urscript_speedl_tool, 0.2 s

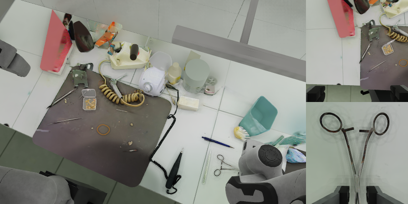R 343 1082 133, 0 100 -2, 26 2 96, 21. L -463 768 409, 1 100 4, 93 0 -36, 78. Camera 1105, 0 93 36, 100 0 0

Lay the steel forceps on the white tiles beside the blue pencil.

speedl(in_tool([-0.003, 0.000, 0.025, -0.03, 0.00, 0.00]), a=5) # right
rq_move(190) # right
speedl(in_tool([0.000, 0.000, 0.000, 0.00, 0.00, 0.00]), a=5) # left
rq_move(0) # left
